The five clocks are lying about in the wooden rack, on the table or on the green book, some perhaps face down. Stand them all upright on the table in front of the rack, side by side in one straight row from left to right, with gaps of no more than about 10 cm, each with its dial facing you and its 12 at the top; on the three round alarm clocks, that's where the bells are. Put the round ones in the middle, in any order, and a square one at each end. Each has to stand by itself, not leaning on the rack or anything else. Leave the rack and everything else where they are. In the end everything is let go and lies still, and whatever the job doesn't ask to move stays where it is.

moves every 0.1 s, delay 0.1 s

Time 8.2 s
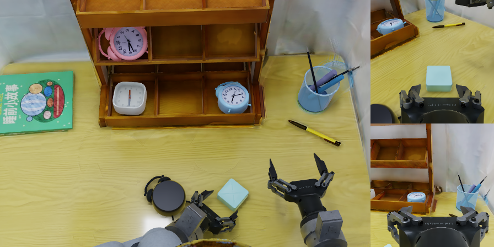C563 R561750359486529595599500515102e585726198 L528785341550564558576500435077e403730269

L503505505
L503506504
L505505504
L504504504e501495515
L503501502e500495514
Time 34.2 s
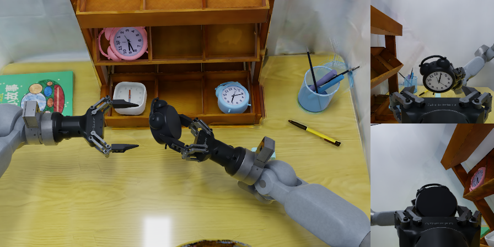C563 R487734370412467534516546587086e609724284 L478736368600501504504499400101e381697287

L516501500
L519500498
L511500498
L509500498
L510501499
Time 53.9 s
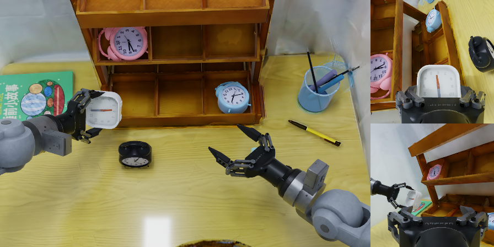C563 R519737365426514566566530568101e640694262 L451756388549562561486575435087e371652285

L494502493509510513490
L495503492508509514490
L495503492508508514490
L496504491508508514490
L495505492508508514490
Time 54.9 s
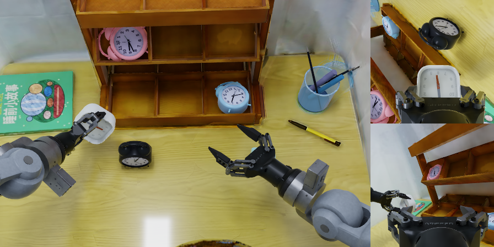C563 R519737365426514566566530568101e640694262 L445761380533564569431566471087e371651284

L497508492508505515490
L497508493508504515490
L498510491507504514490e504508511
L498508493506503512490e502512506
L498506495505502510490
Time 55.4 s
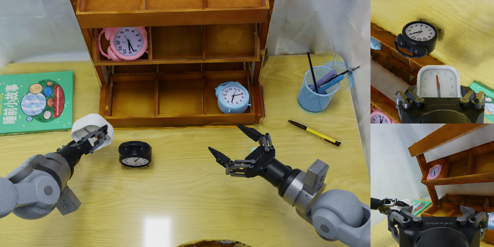C563 R519737365426514566566530568101e640694262 L443766377521562576414548485087e374652290

L500504497505502510490
L499505496506502510490e503512508
L498507494506502510490e501517504
L496507495506501510490
L499507496506502511490
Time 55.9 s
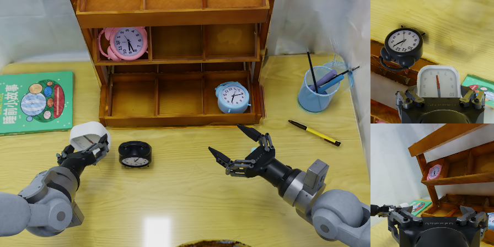C563 R519737365426514566566530568101e640694262 L441769375513557581405532493087e376659294

L498508495507501512490
L496510495508501513490e500535497
L495512495508501514490
L495515496507501512490
L499514498505501508490e505526500
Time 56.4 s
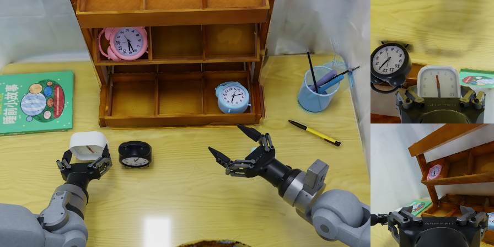C563 R519737365426514566566530568101e640694262 L440774372504547588400509499087e377672295

L496513499504500506490
L498509500503500505490
L499505500e498513491
L499504500e494514485
L497505500501500501490
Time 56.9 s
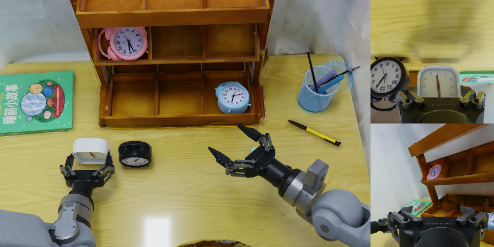C563 R519737365426514566566530568101e640694262 L439779371501544590400502500087e379681294

L499505502
L499507501502500501490e499514490
L499505501e497515486
L496503500
L498498502
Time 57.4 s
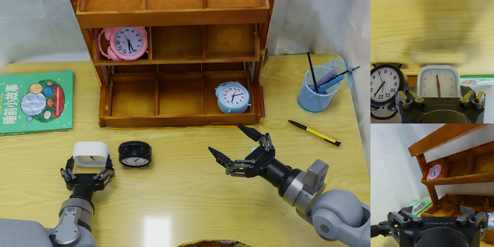C563 R519737365426514566566530568101e640694262 L439781371500543590400501500087e378686290

L500499502
hold
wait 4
R509499507499505494500 L500500500500500500516
R518497513498509488500 L500500500500500500516
R519490514499509487500 L500500500500500500514
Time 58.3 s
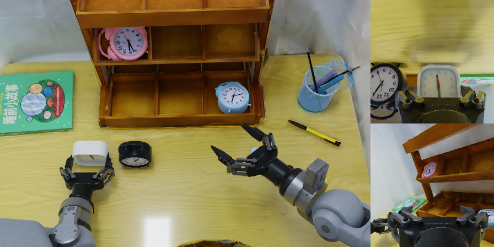C563 R524738368433522570574525563101e641693262 L439781371500542591400501500097e377686289

R518490515499509487500 L500500500500500500505e496507486
R518491515499509486500 L500495490e491506478
R518489515499509486500 L497491479
R517489514499508488500 L503484474498498496500
R516490514500508489500 L506478473497496492500
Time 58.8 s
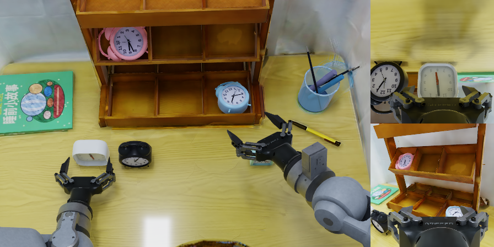C563 R535736376454540579588506548101e642689263 L439777365500543591400502499101e375686283

R509493510500505492500 L506483481498497493500e490497476
R499494503 L509484493498496489500e492499478
R498496501 L508481500497494485500
R498498500 L510476506497493483500
R498498500 L510477508497493483500
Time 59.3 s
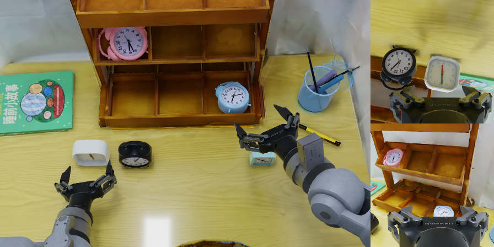C563 R538734378461544581590500544101e641690265 L442769361501549587404524487101e371683275

R498498500 L510477510498493483500e496499487
R498498500 L509478511498493483500e496501486
L509480511497493483500
L509479512497492483500
L509478513498493484500
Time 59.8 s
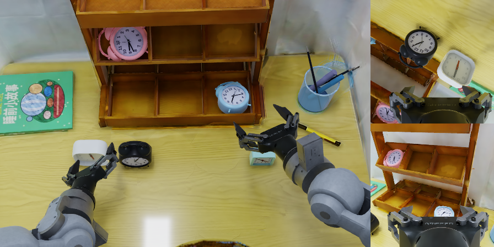C563 R537734378460543581590500544101e641690266 L447761365504554584419551471101e369682272

L509479514498493484500e499504491
L507480515498492483500e499507490
L509481515497493483500
L509481516498493484500
L509480518498493484500
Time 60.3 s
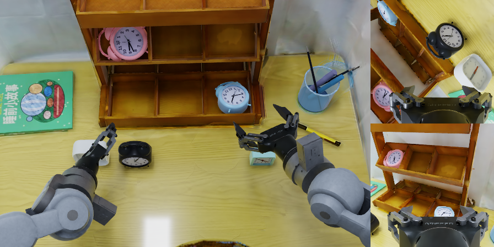C563 R537734378460543581590500544101e641690266 L452753372510558581442569457101e369683270

L507482519498493483500
L506480521498492484500e503514496
L505483520498492484500e505519496
L507484520498493483500
L505485521497492484500
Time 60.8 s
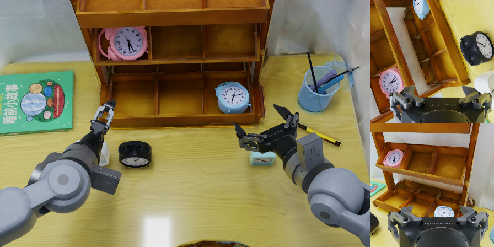C563 R537734378460543581590500544101e641690266 L457745380517559579472579446101e371689271

L506484522497492484500
L505484524498492483500
L503485525498492483500e512525501
L502487524497492484500e514529501
L504487524497492483500
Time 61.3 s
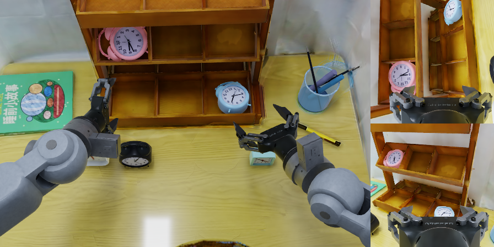C563 R537734378460543581590500544101e641690266 L462739391524559577505578438101e377698274

L503487526497491483500
L501489526497491484500
L501488527497491484500
L501488529497491483500e535542505
L500491529497491483500
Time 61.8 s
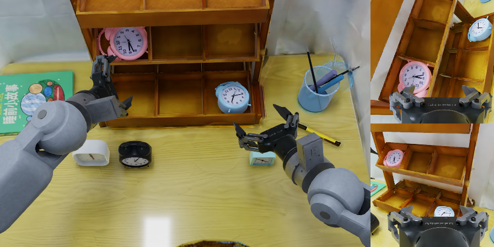C563 R537734378460543581590500544101e641690266 L468732403532556577536568436101e388712278

L497492529497491484500
L493495520498493490500e539531504
L491497516499495494500e526518504
L490497516499497496500
L489495517500497497500
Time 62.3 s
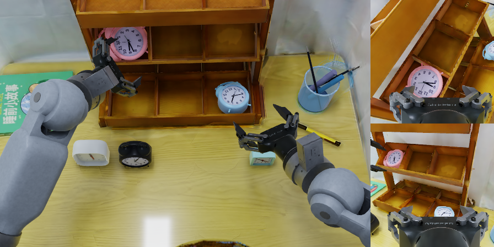C563 R537734378460543581590500544101e641690266 L469729413535554577552557437101e405726282

L489496514500497497500
L491498510500498497500e513507503
L491498509500498498500e515508502
L492499508500498498500
L490498509500498498500
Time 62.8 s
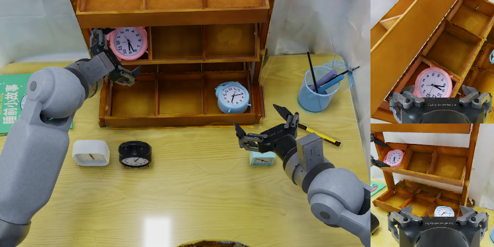C563 R537734378460543581590500544101e641690266 L468728418535553577556554437101e410727286

L490498509
L492499507500498498500e513506502
L493500503e512507499
L493500501
L491501501
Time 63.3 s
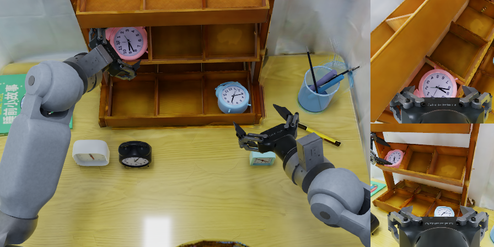C563 R537734378460543581590500544101e641690266 L467727421536552577558552438101e413728288

L491501501
L491501501
L492501501
L494501500
L496501500
L498500500
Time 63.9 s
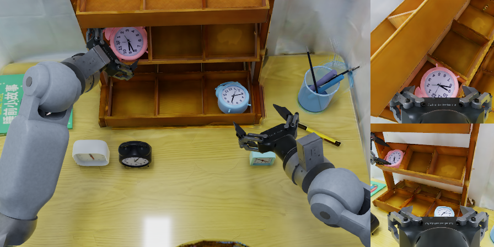C563 R537734378460543581590500544101e641690266 L466727421535552578559553438101e413729287

hold
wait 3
L501504505
L502507509
L503507508
L504506507e515505506
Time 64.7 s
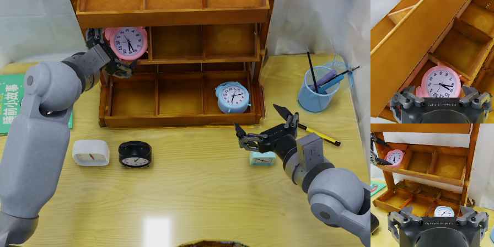C563 R537734378460543581590500544101e641690266 L466729423535552578559553439101e415729288

L504505507e519506506
L506505505
L503504505499500500500
L504503506
L504503506e517504505
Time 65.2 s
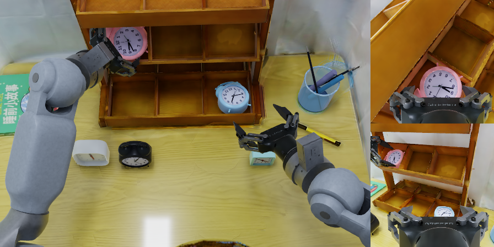C563 R537734378460543581590500544101e641690266 L467731426534552578559553439101e420731289

L503503504e516505503
L502501501
hold
hold
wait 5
L501500500500500500460
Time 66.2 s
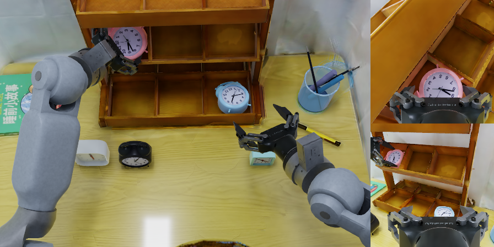C563 R537734378460543581590500544101e641690266 L467731427535552578559553438101e423731290

L501500500500500500460
L500500500500500500460
L500500500500500500460
L500500500500500500460
L500500500500500500460
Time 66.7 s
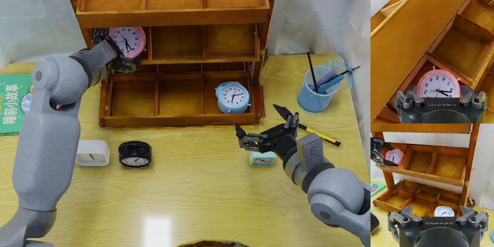C563 R537734378460543581590500544101e641690266 L468732427535553578558553438090e423732290

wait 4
L501495495
L502489489
L501485486506500501490
L500485487512500501490e512518472
L499487485515500500490e516522463
